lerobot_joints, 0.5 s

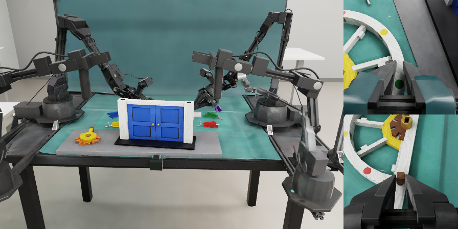R joints -22 -5 66 -57 -34 29, 30 -137 41, -18 78 -60, 97 23 0, 10. L joints -11 14 43 11 -22 -7, -101 16 32, -22 -79 -58, -96 27 0, 7. Camera -1175 -92 477, 93 4 -36, 5 -100 0
{"right_j1.pos": -21.7, "right_j2.pos": -4.6, "right_j3.pos": 66.1, "right_j4.pos": -56.6, "right_j5.pos": -34.3, "right_j6.pos": 28.6, "right_grip.pos": 15, "left_j1.pos": -10.9, "left_j2.pos": 14.2, "left_j3.pos": 42.5, "left_j4.pos": 11.1, "left_j5.pos": -22.3, "left_j6.pos": -7.1, "left_grip.pos": 11}

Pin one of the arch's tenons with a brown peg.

{"right_j1.pos": -21.5, "right_j2.pos": -2.3, "right_j3.pos": 66.5, "right_j4.pos": -53.2, "right_j5.pos": -35.9, "right_j6.pos": 24.7, "right_grip.pos": 0, "left_j1.pos": -10.8, "left_j2.pos": 14.9, "left_j3.pos": 42.9, "left_j4.pos": 11.4, "left_j5.pos": -21.4, "left_j6.pos": -7.1, "left_grip.pos": 11}
